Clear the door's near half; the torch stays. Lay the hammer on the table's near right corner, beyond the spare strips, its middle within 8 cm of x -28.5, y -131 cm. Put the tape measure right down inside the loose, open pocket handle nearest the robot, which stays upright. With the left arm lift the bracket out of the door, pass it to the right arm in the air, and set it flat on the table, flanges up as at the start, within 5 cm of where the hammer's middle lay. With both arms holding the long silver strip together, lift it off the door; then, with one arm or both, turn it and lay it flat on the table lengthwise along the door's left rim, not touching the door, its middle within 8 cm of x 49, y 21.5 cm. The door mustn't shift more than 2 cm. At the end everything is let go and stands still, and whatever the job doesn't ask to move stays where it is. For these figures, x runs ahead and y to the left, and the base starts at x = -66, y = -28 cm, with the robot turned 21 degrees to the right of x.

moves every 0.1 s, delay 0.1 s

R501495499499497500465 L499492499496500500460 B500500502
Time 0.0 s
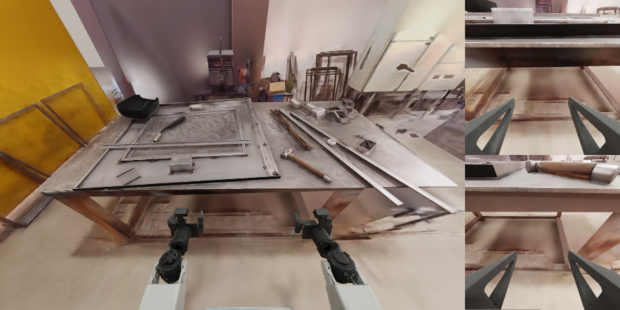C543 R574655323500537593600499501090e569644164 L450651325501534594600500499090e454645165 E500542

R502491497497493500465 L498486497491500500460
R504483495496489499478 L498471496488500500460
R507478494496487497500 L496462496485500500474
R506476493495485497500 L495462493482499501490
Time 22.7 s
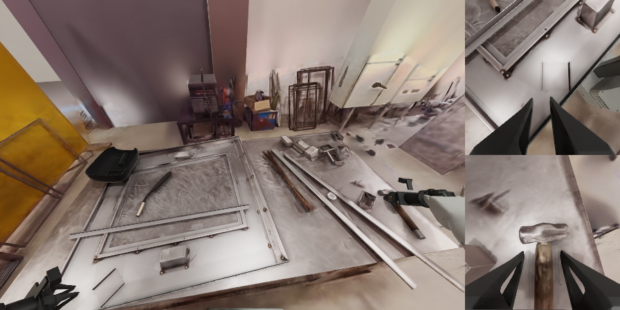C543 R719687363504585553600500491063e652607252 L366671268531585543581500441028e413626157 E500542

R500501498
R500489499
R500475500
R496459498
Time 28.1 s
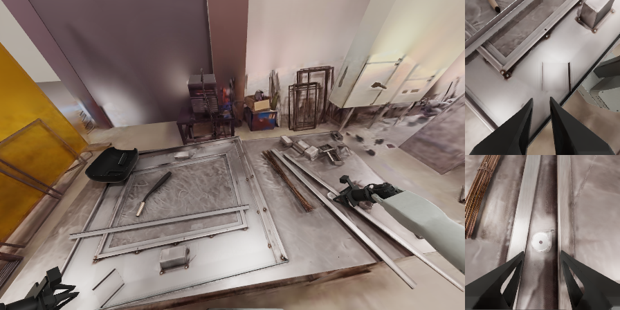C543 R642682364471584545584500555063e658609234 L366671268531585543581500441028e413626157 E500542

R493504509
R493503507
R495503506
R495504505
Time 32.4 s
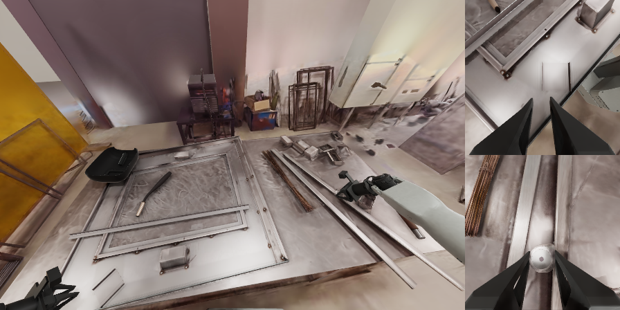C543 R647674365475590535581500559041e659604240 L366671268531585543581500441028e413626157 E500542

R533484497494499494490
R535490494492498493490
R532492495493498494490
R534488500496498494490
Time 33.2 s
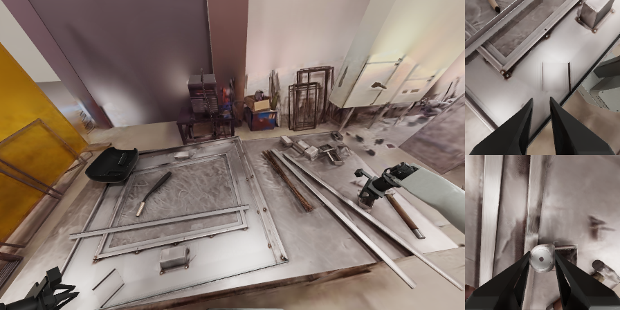C543 R669671361488598517577499563041e662595246 L366671268531585543581500441028e413626157 E500542

R514494500498498498490
R516494499497499497490
R515493501498500497490
R510493501
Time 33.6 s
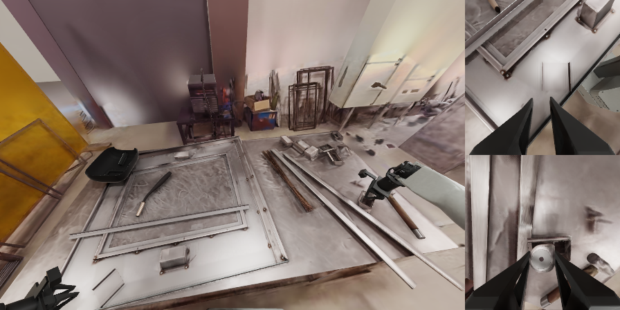C543 R676671359491599513576498564041e662594248 L366671268531585543581500441028e413626157 E500542

R508494501500499499490
R509496500499499499490
R510496499498500498490
R509495501
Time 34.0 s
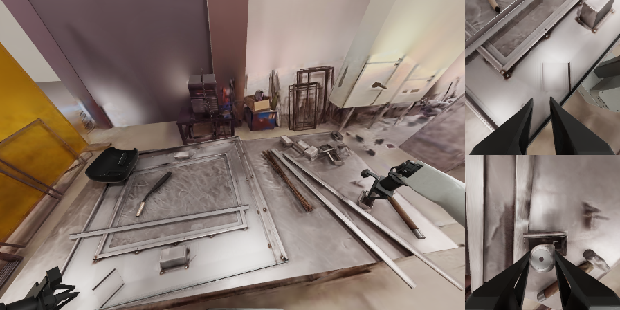C543 R679671358493599511576498565041e662593249 L366671268531585543581500441028e413626157 E500542

R505494502
R501496501
R500496501
R500497501
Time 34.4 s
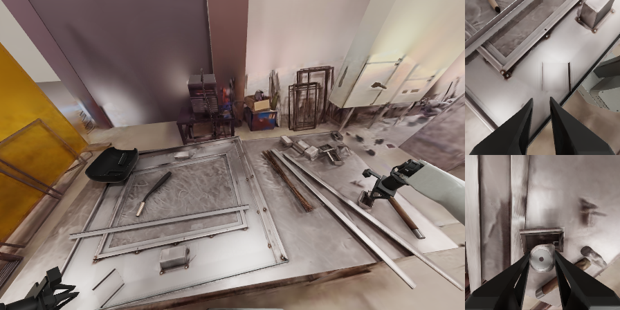C543 R680670359493599511576498565041e662593250 L366671268531585543581500441028e413626157 E500542

R501497501
R500497501
R500497501
R500497501
R500497500
R500498500
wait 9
R500508503500500499490 L502505502
R499519506500501498490 L504510504
R496524506 L507518507499501500500
R493524504 L507524508e511515513
R496518502 L508523510e514518515
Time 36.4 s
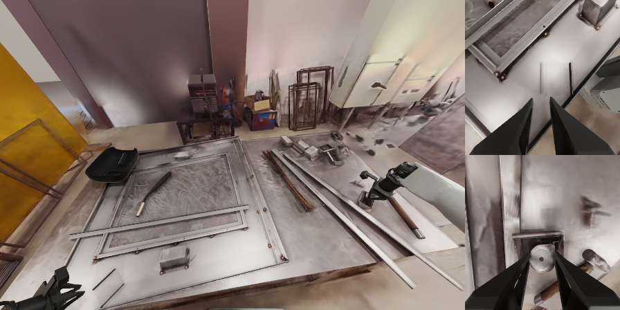C543 R679678360494599511576497565041e659596252 L368678270531586541580500440028e414628159 E500542

R500512500 L509518512
R501509499 L509515508
R503509498 L504511504
R504510497 L502509503
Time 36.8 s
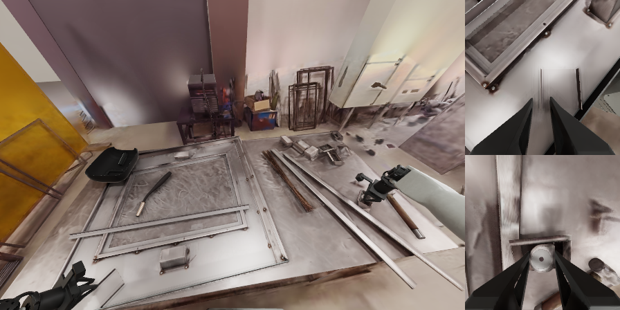C543 R680681361495599511576497565041e657599253 L371684274531585542580500440028e417633163 E500542

R502510497 L502507503e507506506
R501508497 L502504502e508506505
R500507497 L502503502
R501506498 L503503501
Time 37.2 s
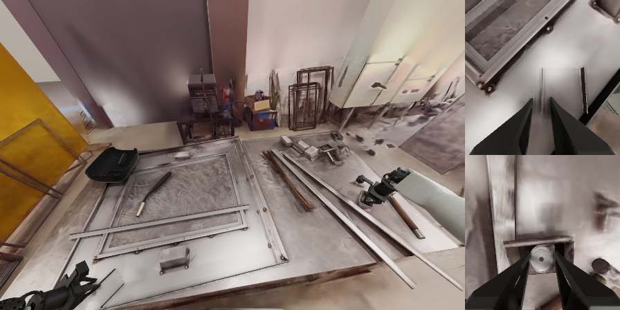C543 R681684360495599511576497565041e657599253 L371686275531585542580501440028e418634165 E500542

R502507498 L502504500
R503509497 L503506501
R502508497 L503504500
R501507497 L501501500
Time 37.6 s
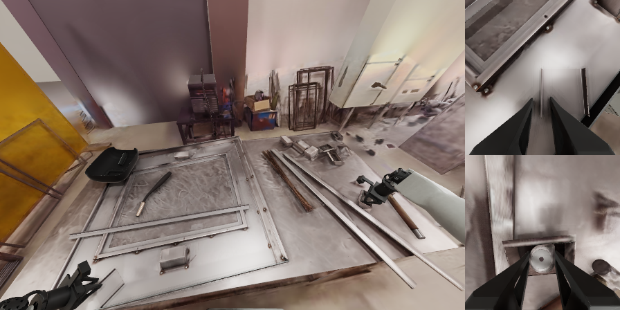C543 R681685360494599512576497565041e657600253 L372687275531585542580500440028e419635165 E500542

R500507497
R500506497
R500505497
R500504497
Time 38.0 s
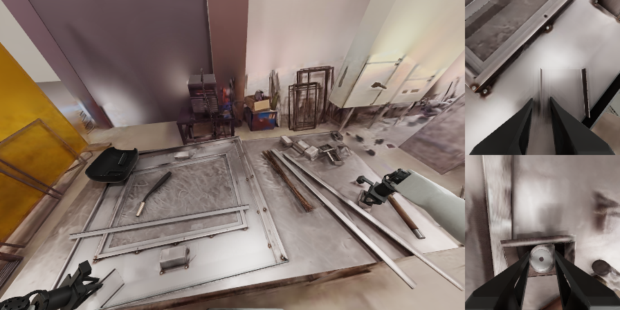C543 R682685360494599512576497565041e657600253 L372687275531585542580500440028e419635165 E500542

R500504497
R499504497
R499504497
R500503497
R499503497
R499503497
R500503497
R499503497
R499503497
R499503497
R499503497499500500514 L500499500500500500472
R499502498499500500510 L500499500500500500472
R499502498499500500507 L500499500500500500486
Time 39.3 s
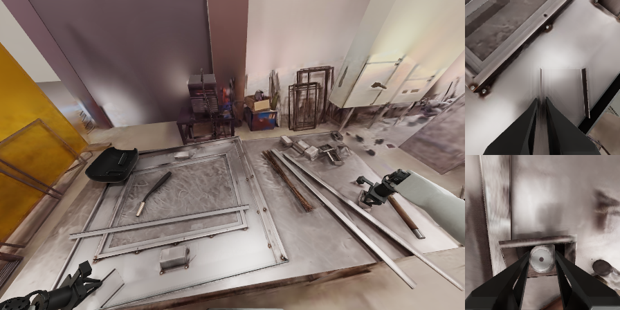C543 R682687359495599512576496565047e656600253 L372688275531585542580500440008e419635165 E500542

R499495502
R501491504
R501493503
R499483505 L501488501
R496474506 L503477501
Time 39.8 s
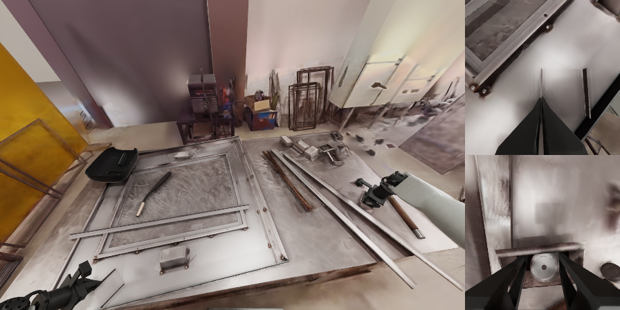C543 R681688358495599510576497564051e657600253 L372688275531585542580500441002e419635165 E500542

R495456507 L514466506500502500499
R499444506 L524460512501505500499
R492450502501498501500 L530467513501506500499
R484461498502496501500 L530474515500505501499
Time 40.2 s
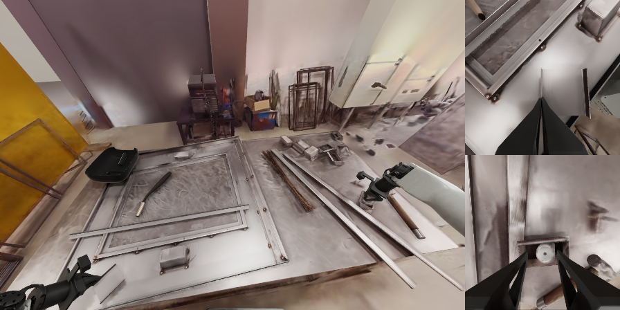C543 R677674361494599510576498565051e660596251 L378676278532585542579501438002e419634164 E500542

R479474495501495501500 L527482512499504500499
R473487490500494502500 L527484512500505500499
R466493489500493503500 L528485513500505500499e489493500
R466495488500492503500 L528486513500505500499e488492500
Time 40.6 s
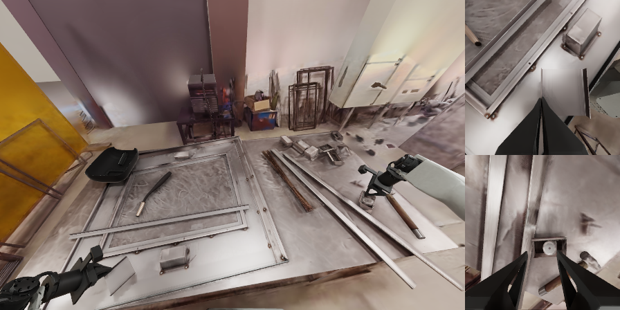C543 R666663359490599512570499571051e664590246 L391669283535585539575500433002e417633165 E500542

R467495489500492503500 L529487514500505500499
R468493489501493503500 L529490514500504501499
R469493490501493503500 L529492515500505501499
R468494489500493503500 L530493515501505500499
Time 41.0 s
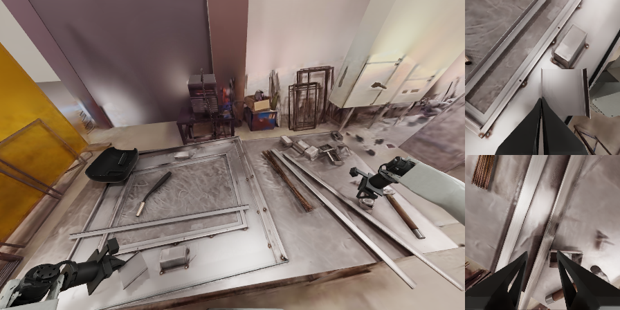C543 R654662355485598511564501577051e666589243 L401667287537586536571499429002e415633165 E500542

R466494490501493503500 L529493517501504500499
R467494490501493503500 L528494516501504500499e489497509
R467494490501492502500 L530495515500505500499e487496510
R466494490501492502500 L530495515500505501499
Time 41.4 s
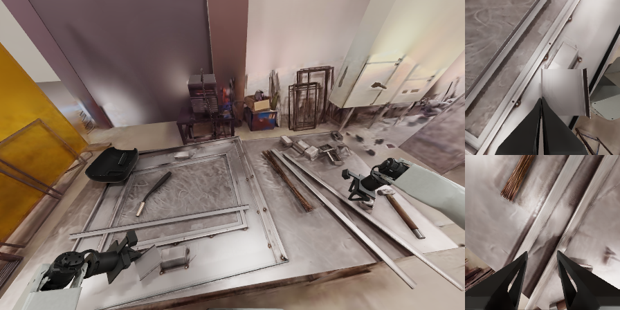C543 R641661352480597510556502583051e667588240 L414667293540585534566499425002e414634169 E500542

R467494490501493503500 L528495515501504501499
R466494490501493503500e499504497 L530494516501504500499
R466494490501493503500e498505497 L530495516500504500499
R466497490500493503500 L528495516501505501499
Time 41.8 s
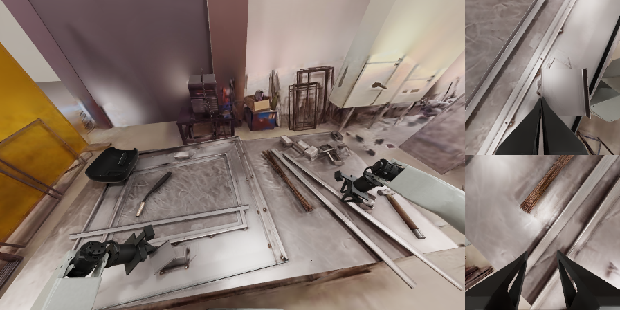C543 R628658349476596511548502588051e667589239 L426667298542585531562499422002e412635174 E500542

R463499488499492503500 L528494517501505501499
R461496489500492504500 L529495516501504500499
R463494490501492503500 L528494516501504500499
R465495490501492503500 L528494516501504500499
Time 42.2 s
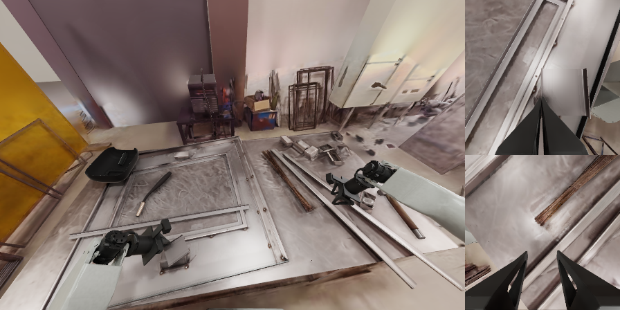C543 R615657345471595508539503592051e666591239 L438667303543585529557499418002e410638181 E500542

R463494490501492504500 L529494517501504501499
R464495490500492503500 L527494516501504501499
R463495490500492503500 L527495516501504500499
R462494491501492503500 L528495517500504500499e508510526
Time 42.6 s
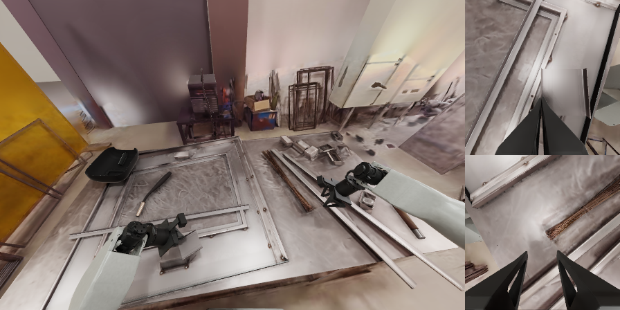C543 R600656340466594505528505596051e665593240 L452666309545585526551500414002e411641190 E500542

R463491493501493504500 L528495516500504500499e511510526
R464491492501492504500 L529494517501504499499
R464492492501492503500 L532495516501504499499
R464494491501492503500 L530496515500504500499
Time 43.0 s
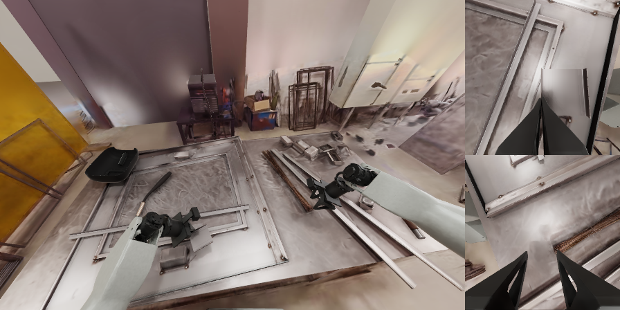C543 R586654337462593503518505598051e662597243 L463666315546586524546500411002e414645200 E500542

R462492491501492504500 L529495516500504500499
R462492492501492503500 L529495517500504500499e514508527
R464492492501493503500 L528495516500503500499e517508525
R463491492502493504500 L531495516501503499499
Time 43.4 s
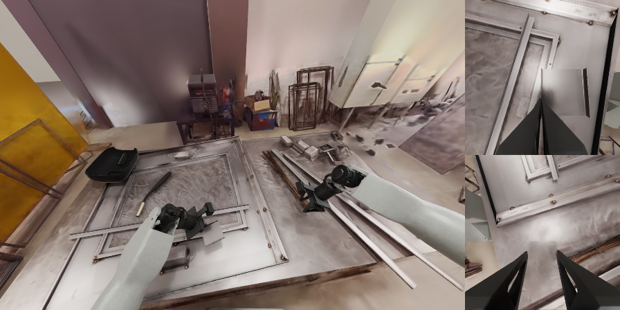C543 R572652334458591499508504600051e659601246 L474666321545586522541501409002e418647210 E500542

R463492491502492503500 L533496515500504498499
R465493491501492503500 L530495515500504499499
R463492491501492504500e484515511 L529495516500504500499
R462491492501492504500e483516512 L530495517500504500499
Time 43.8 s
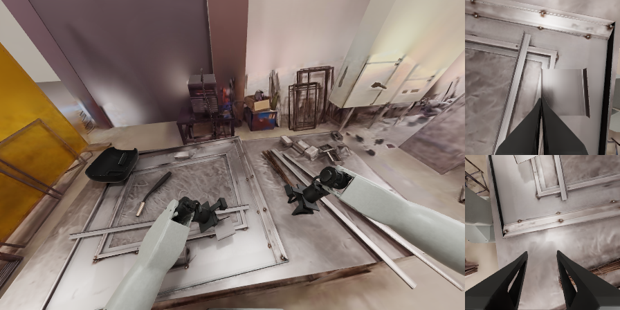C543 R559650330455589496498503600051e655605250 L487667326548586518536500407002e424650219 E500542

R463493491501493503500 L530495516500504499499
R462495489501492503500 L530495516500503499499e521504523
R464495490501491504500 L529496515500503499499e522503522
R467494493501492504500 L529496513500504499499
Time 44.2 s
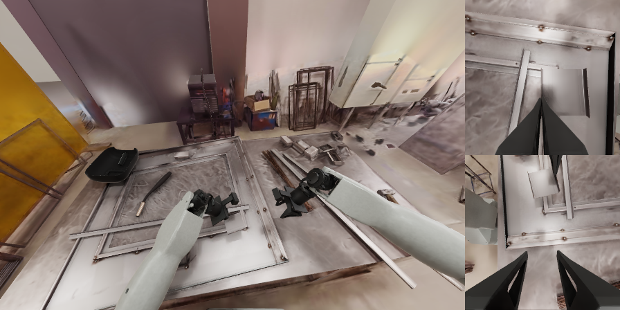C543 R547650326452587493489502599051e649610254 L497666332548586516532500405002e429651228 E500542

R478495497501495502500 L520495508500503499499
R483500497501497501500 L514495508
R485503497 L513496507500502500499
R486505497500498501500 L515498506
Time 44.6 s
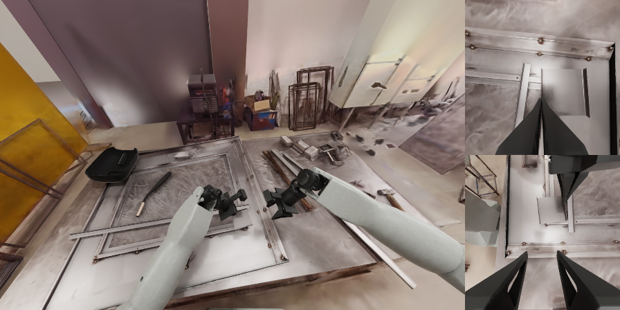C543 R538650324450586490482501598051e645614257 L505666335549586515528500404002e434652234 E500542

R487504497 L513497506e513500508
R489503498 L510497505500501499499e512501505
R492502499 L509497502
R493502499 L508497502500502499499
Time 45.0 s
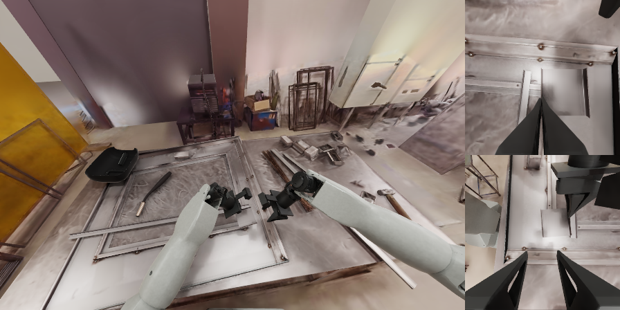C543 R533651323449586489481501598051e642616258 L510666337549586514527500404002e438652237 E500542

R493502500501499500500 L507497503
R493502500 L508497503
R494501499 L507497501
R496499500 L504497500
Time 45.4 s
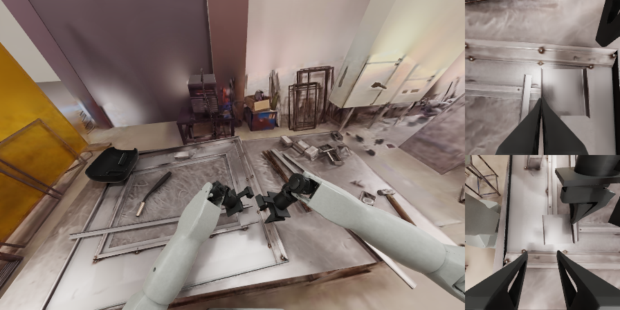C543 R531653323450586489480501598051e641617259 L512666338550586513525500403002e439652238 E500542

L502498499
L501498500
L501498500
L501498500
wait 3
R495507500500498501478
R490516500500497501478
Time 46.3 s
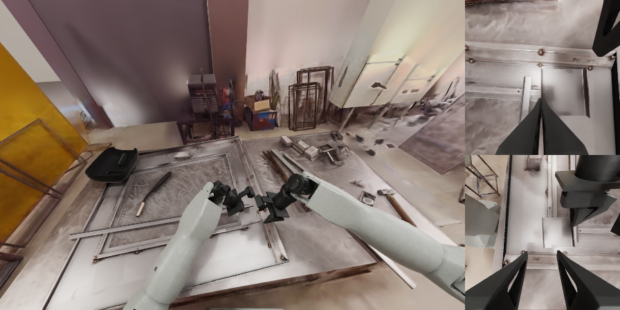C543 R530653323449586489479500598039e640618259 L512666339550585513525501403002e440652239 E500542

R487519500499497501489
R488516498
R491512499
R493510499500499500500
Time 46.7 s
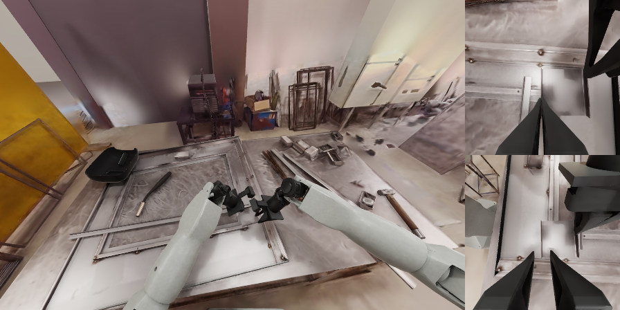C543 R526660323449585487477501597027e637621260 L512666338550585513525500403002e440652239 E500542

R495509499
R496505499
R497504499
R497505499
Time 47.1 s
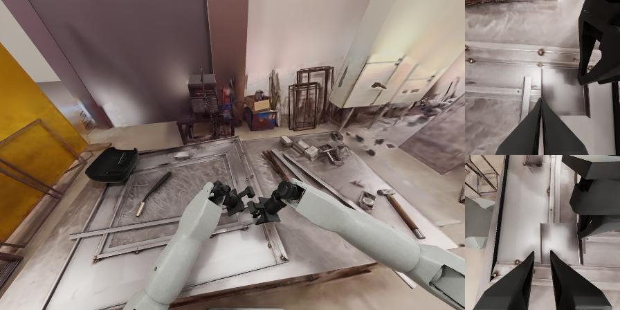C543 R524663323449585487476501597027e635622260 L512666338550585513525500403002e440652239 E500542

R496506499
R495506498
R497504498
hold
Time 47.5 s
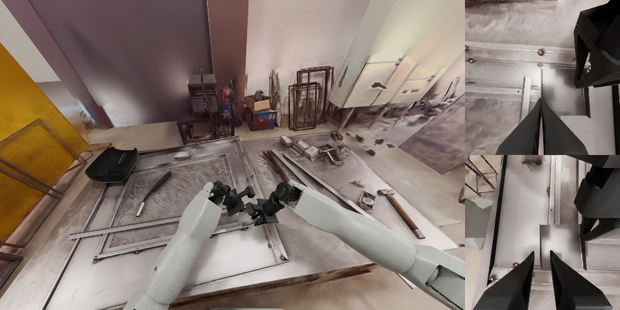C543 R522666322449585487476501597027e634623260 L512666338550585513525500403002e440652239 E500542

hold
hold
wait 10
R500498501500500500473
R500498500500500500473
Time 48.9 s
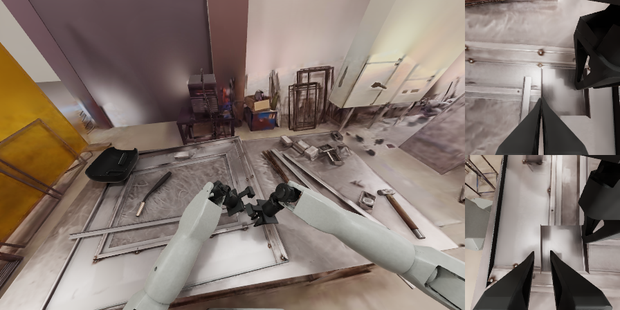C543 R522666322449585487476501597014e633624260 L512666338550585513525500403002e440652239 E500542

R500498500500500500487
hold
hold
R500498501
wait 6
L500499499500501500527
L500499500500501500527
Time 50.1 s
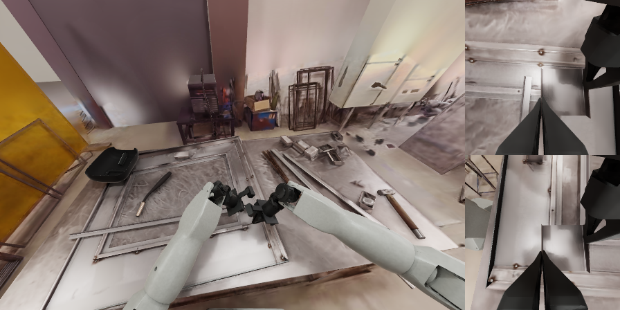C543 R522666322449585487476501597002e633624260 L512666338550586513525500403008e440652239 E500542

L499499500500500500520
L499499501
hold
L499498501
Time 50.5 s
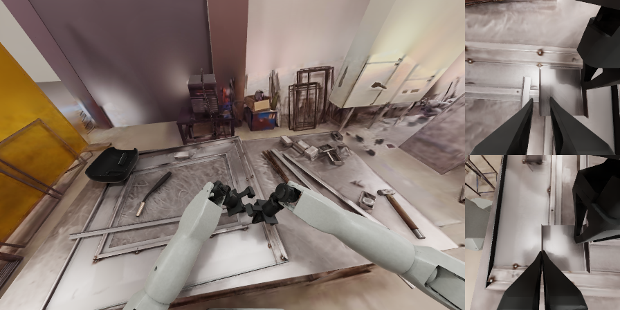C543 R522666322449585487476501597002e634624260 L513666338550585513525500403028e439652239 E500542

L499498501
L494489499
L488479497
R508499498 L476477497
R516499497 L465480500
R520500497 L466486499500500502500
